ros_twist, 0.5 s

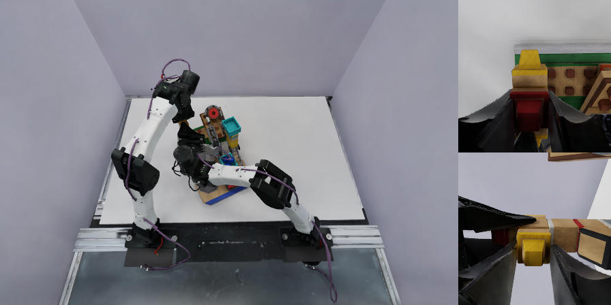R 368 170 228, 100 -6 -1, -1 0 -100, 31. L 412 190 241, 53 27 -80, 44 -90 -1, 31. Camera -173 14 950, 51 -2 -86, -1 -100 1

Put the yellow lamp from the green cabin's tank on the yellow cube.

right_twist: {linear: {x: 0.021, y: 0.003, z: -0.002}, angular: {x: 0.00, y: 0.00, z: 0.02}}
right_gripper: {position: 0.017}
left_twist: {linear: {x: -0.026, y: -0.009, z: -0.009}, angular: {x: -0.02, y: 0.10, z: -0.05}}
left_gripper: {position: 0.018}
